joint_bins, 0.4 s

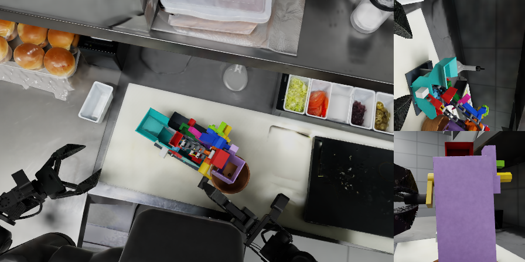R joints 12 -62 54 -121 -109 -2 31, 221 -16 195, 46 89 0, 0 0 -100, 18. L joints 75 53 17 -108 41 -41 -26, 234 312 180, 74 -62 -26, -63 -78 5, 85. Camera 153 -9 1110, 23 6 -97, 23 -97 0

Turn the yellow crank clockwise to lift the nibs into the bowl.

126 133 129 131 129 129 126 17 128 128 128 128 128 128 128 229
